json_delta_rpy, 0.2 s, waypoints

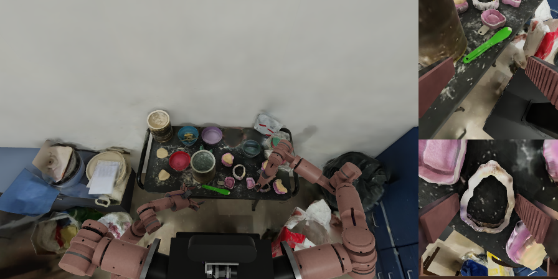R 385 -233 10, 0 0 -100, 63 -77 1, 66. L 307 96 90, 41 -60 -69, -82 -57 0, 80. Camera -81 15 1317, 49 3 -87, 2 -100 -2

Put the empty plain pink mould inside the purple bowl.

{"right": {"position": {"x": -0.1, "y": 0.5, "z": 8.2}, "rotation": {"roll": 0.2, "pitch": -0.1, "yaw": -0.1}, "grip": 0.82}, "left": {"position": {"x": 1.3, "y": -65.3, "z": 2.3}, "rotation": {"roll": -1.0, "pitch": -0.5, "yaw": -4.6}, "grip": 1.00}}
